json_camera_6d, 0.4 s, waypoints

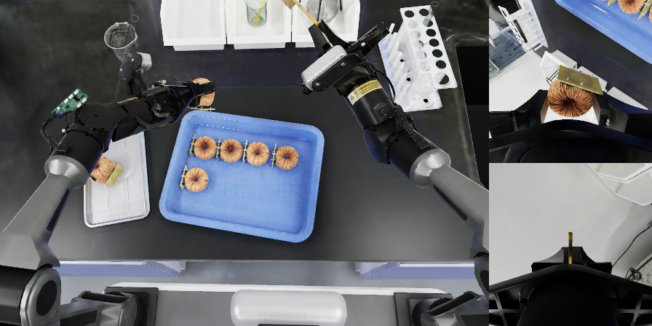R 131 -226 663, -42 -85 32, -72 52 46, 4. L -88 -131 737, 64 -36 68, -67 18 72, 53. Camera 856, -7 -36 -93
{"right": {"position": [0.131, -0.226, 0.663], "rotation": [0.557, 0.042, 0.830, -0.719, 0.524, 0.456], "gripper": 0.004}, "left": {"position": [-0.088, -0.131, 0.737], "rotation": [0.383, 0.915, 0.129, -0.670, 0.179, 0.721], "gripper": 0.053}}

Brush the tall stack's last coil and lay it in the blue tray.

{"right": {"position": [0.186, -0.230, 0.661], "rotation": [0.322, 0.212, 0.923, -0.905, 0.354, 0.235], "gripper": 0.000}, "left": {"position": [-0.083, -0.106, 0.753], "rotation": [-0.142, 0.894, 0.424, -0.758, -0.374, 0.535], "gripper": 0.012}}
